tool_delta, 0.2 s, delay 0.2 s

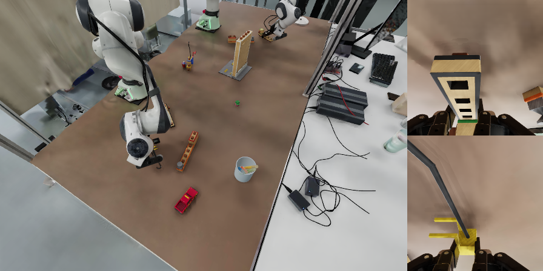R -308 815 526, -22 80 55, -93 0 -37, 25. L 518 816 1634, -37 73 58, -85 -1 -52, 32. Camera 850, -1 82 58, 100 1 0

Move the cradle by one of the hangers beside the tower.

R451440482503518498475 L488503474494517519468
